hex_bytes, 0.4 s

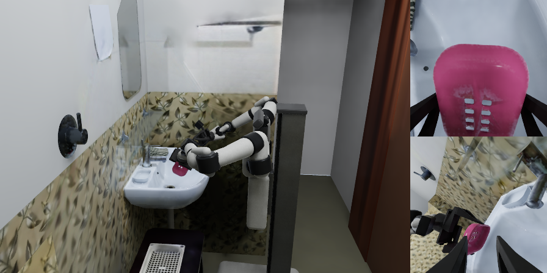R -62 711 1897, -74 -8 -67, -50 74 46, 28. L -114 774 1704, -5 73 69, 89 34 -30, 79. Base. Camera 849, 0 34 94, 100 0 0

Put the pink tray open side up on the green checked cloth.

800800800800800800B149217F66EA920B5F84B2D8800800800
